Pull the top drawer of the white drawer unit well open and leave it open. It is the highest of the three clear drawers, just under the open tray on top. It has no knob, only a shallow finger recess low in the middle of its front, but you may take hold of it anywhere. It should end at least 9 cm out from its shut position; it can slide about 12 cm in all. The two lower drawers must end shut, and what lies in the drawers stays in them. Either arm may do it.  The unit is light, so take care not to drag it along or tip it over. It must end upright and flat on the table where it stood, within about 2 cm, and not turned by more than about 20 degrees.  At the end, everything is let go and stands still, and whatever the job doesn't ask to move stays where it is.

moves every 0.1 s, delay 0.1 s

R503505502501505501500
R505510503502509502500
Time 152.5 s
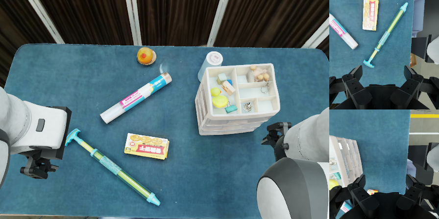C569 R563641268500600499497499400085e558554151 L440640276502600499495499400085e434554159

R510518506504517504500
R514526508505523506500
R515532508506526507500
R516534508505528508500
R515535509505528508500
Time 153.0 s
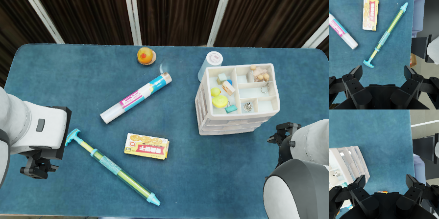C569 R567646270496600505476504403085e557553151 L440640276502600499495499400085e434554159

R514534510505529508500
R514534511505529508500
R515534511505529508500
R515534512505528508500
R515534512505528508500
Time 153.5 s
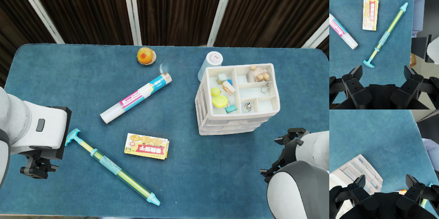C569 R573655274491598515444508417085e556552155 L440640276502600499495499400085e434554159

R515534513505528508500
R515534513505529508500
R515534515505529507500
R515534516504529507500
R513533518504528507500
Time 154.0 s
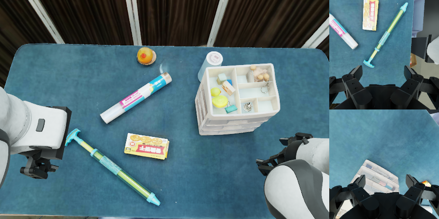C569 R578665279490596527419508442085e557549164 L440640276502600499495499400085e434554159

R512532520504528507500
R508529523504527507500
R504526523503525506500
R502521520502520505500
R501516520502516504500
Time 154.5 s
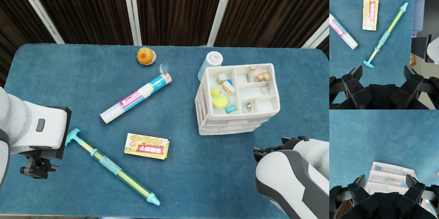C569 R581673286492593537404504471085e561546177 L440640276502600499495499400085e434554159

R502513519501513503500
R502511517501512503500
R502510515501511502500
R502509512500508501500
R502509511500505501500
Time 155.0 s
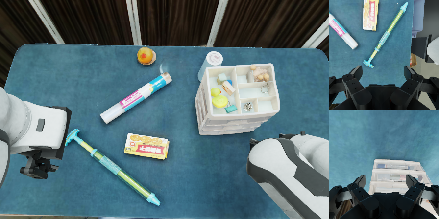C569 R581675291494591540401501484085e563546185 L440640276502600499495499400085e434554159

R502509511499504500500
R502509512
R502509510
R502509507
R502508505
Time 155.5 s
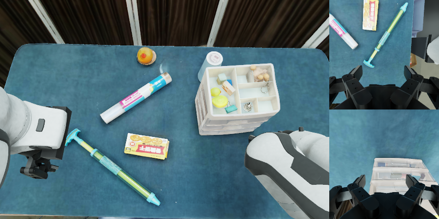C569 R581676293494591541401500486085e563546189 L440640276502600499495499400085e434554159

R502507504
R502506503
R502506503
R502506503
R502506503
R502506503
R502506503
R501506503
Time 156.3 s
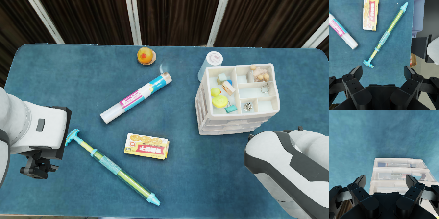C569 R581677294495591540401500487085e563546190 L440640276502600499495499400085e434554159

R501505503
R501503502
hold
hold
hold
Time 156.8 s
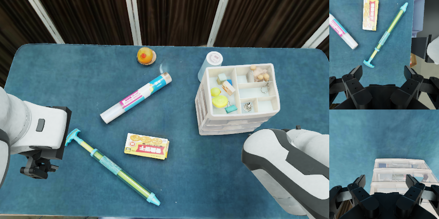C569 R581678294496592540401500488085e563546193 L440640276502600499495499400085e434554159

hold
R500503510
R500506517501499501500
R500509522
R502510519500497499500
R503511518499497498500
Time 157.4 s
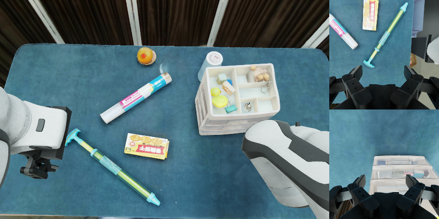C569 R581679298494591541401499490085e563547196 L440640276502600499495499400085e434554159

R503509516499497498500
R503507514500497498500
R502505513500497499500
R502504510500497499500
R502504510
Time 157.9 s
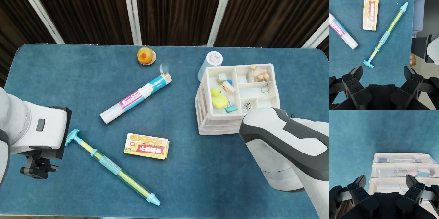C569 R581682303495591540401500489085e562548204 L440640276502600499495499400085e434554159

R501504510
R501504509500497500500
R500503507500497500500
R500502504500497500500
R499500502
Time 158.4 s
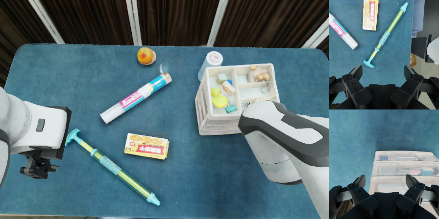C569 R582683306496591540401500489085e561549208 L440640276502600499495499400085e434554159

hold
hold
hold
hold
hold
hold
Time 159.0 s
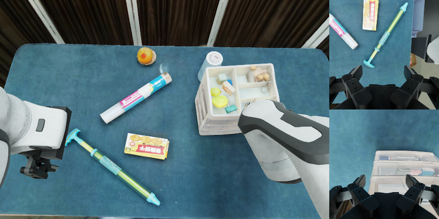C569 R582683306496591540401501487085e561549208 L440640276502600499495499400085e434554159

hold
hold
hold
hold
hold
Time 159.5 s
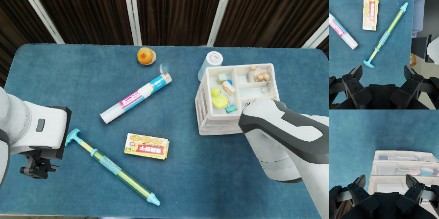C569 R582683306495591540401500486085e561549208 L440640276502600499495499400085e434554159

hold
hold
R501499499500500500473
R501499499500500500473
R501499499500500500473
R500499499500500500488
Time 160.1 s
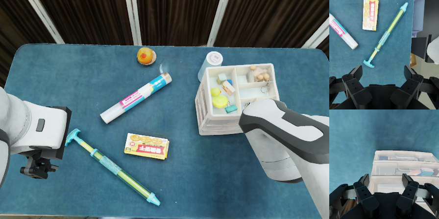C569 R582683306494591540401500486068e561549208 L440640276502600499495499400085e434554159

R501499492500500500492
R502499484500500500492
R503499472500500500492
R504499459
R505499450
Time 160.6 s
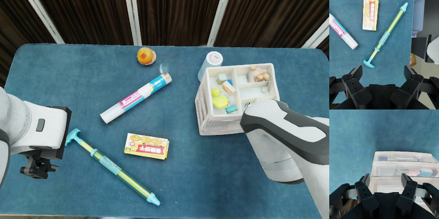C569 R582683305494591540401500486066e562549207 L440640276502600499495499400085e434554159

R505499446
R504499455
R503499460
R502499465
R501499468
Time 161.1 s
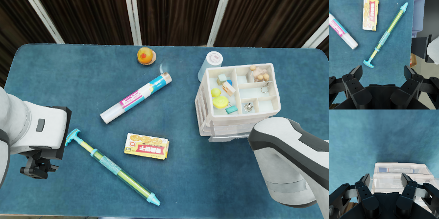C569 R583683292494591540401500485066e563547198 L440640276502600499495499400085e434554159

R501499471
R501499476
R500499478
R500499480
R500499481
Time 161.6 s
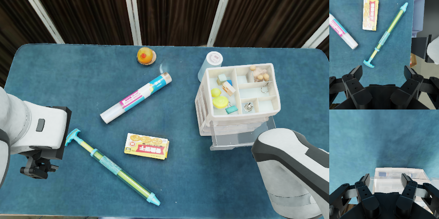C569 R584683286494592540401500485066e564546192 L440640276502600499495499400085e434554159

R500499480
R500499480
R500499482
R500499485
R500499488
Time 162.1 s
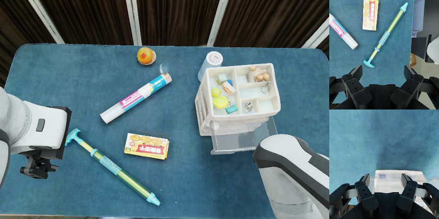C569 R584683282494592540401500485066e564546189 L440640276502600499495499400085e434554159

R499499490
R499499491
R499499492
R499499493
R499499494
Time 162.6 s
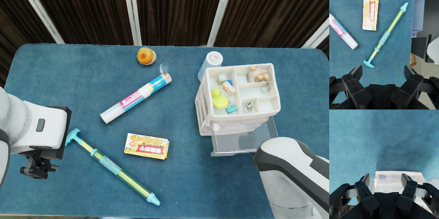C569 R584683281494591540401500485066e564546188 L440640276502600499495499400085e434554159

R499499495
R499499497
hold
hold
R499499502
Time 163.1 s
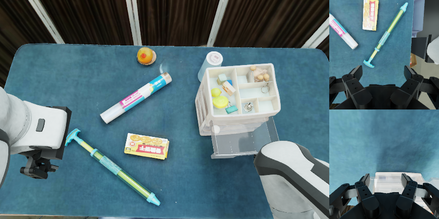C569 R584683279494591540401500486066e565546186 L440640276502600499495499400085e434554159

R499499502
R499499502
R499499502
R499499502
R499499502
R499499502
R499499502
R500499502
R500499502
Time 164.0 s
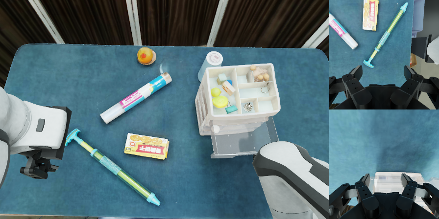C569 R584683279494592540401500486066e564546186 L440640276502600499495499400085e434554159

hold
hold
R501499499500500500519
R501499496500500500519
R502497489500500500519
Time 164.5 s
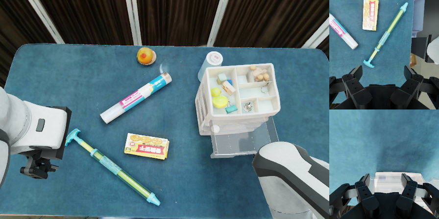C569 R584683279494592540401500486070e564546186 L440640276502600499495499400085e434554159

R503495484501499500510
R503493481
R503493482
R501493484
R500494486e486502476
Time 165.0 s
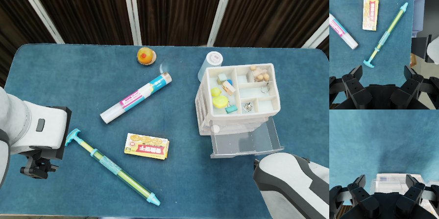C569 R585682275495591540401500488085e563546180 L440640276502600499495499400085e434554159

R500495487e483502480
R500497487
R500499487
R499502487
R499505488
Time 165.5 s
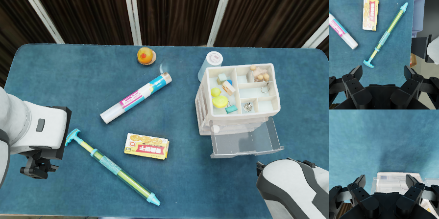C569 R585678273496591541401501488085e558547173 L440640276502600499495499400085e434554159

R499506489499497501500
R498507490499497501500
R497507491499497501500
R497507492499497501500
R497507492499497501500
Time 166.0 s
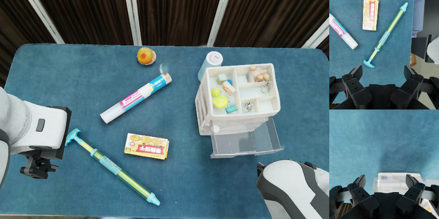C569 R585678272497591541401501489085e554547173 L440640276502600499495499400085e434554159

R498507492499497501500
R498507492499497501500
R498507492499497501500
R498506492499497501500
R498506492499497501500
R499506492499496501500
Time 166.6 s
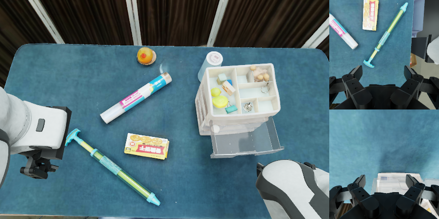C569 R585678272496591541401501489085e554547173 L440640276502600499495499400085e434554159

R499506493499496501500
R499505493499497501500
R499505494499497501500
R499505494500497501500
R498504495500497500500
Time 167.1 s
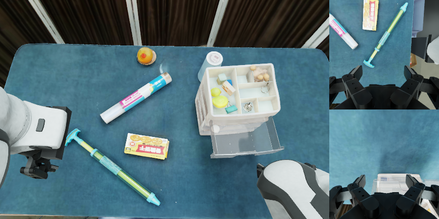C569 R585679272496591541401500489085e554547173 L440640276502600499495499400085e434554159

R498504495500496500500
R498504495500496500500
R498504495500496500500
R498504495500497500500
R498504495500497500500
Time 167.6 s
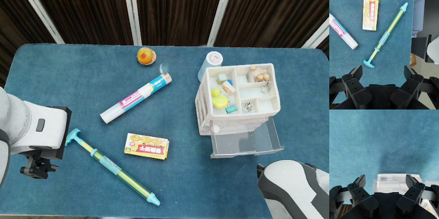C569 R585679271496591541401500489085e554547173 L440640276502600499495499400085e434554159

R498504495500497500500
R498504495500497500500
R498504495500497500500
R498504495500497500500
R498504495500497500500
R498504495499497500500
R498504495499497500500
R498504495499497500500
R498504495
R498504495
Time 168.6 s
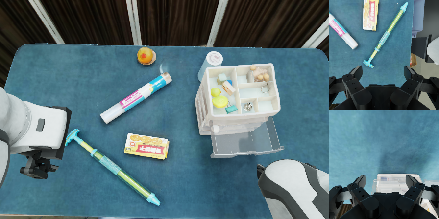C569 R585679271496591541401501488085e554547173 L440640276502600499495499400085e434554159

R498504495
R498504495
R498504495
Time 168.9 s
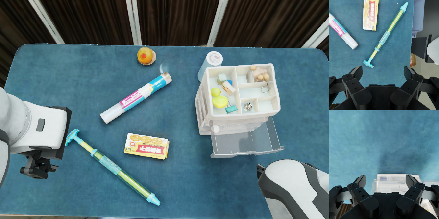C569 R585679271496591541401501487085e554547173 L440640276502600499495499400085e434554159

done
